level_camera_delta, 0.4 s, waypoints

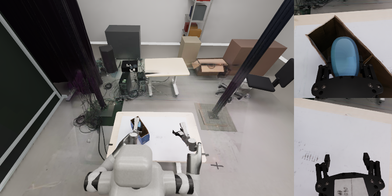R 296 1057 563, -21 58 79, 97 -1 26, 70. L -82 1066 611, 7 60 80, 100 0 -9, 51. Camera 1249, 0 73 68, 100 -1 0

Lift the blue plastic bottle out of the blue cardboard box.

R497498499501499501500 L502345512500541500460
